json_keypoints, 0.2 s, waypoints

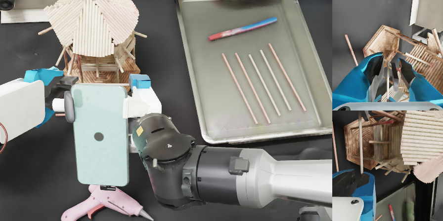R 313 -36 101, 75 4 -66, 67 -9 74, 15. L 339 90 100, 64 -40 -66, 69 -9 72, 3. Camera 5 32 697, 39 -18 -90, -19 -98 11
{"right": {"points": [223.3, -40.9, 180.5, 301.0, -34.4, 87.6, 324.6, -37.5, 113.9]}, "left": {"points": [262.4, 137.4, 179.7, 346.6, 88.7, 108.6, 330.9, 90.8, 92.1]}}

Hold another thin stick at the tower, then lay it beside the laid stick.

{"right": {"points": [201.6, -61.7, 198.7, 278.4, -55.0, 105.0, 302.2, -58.9, 131.0]}, "left": {"points": [260.9, 137.8, 175.9, 342.0, 89.0, 101.4, 327.8, 91.0, 87.4]}}
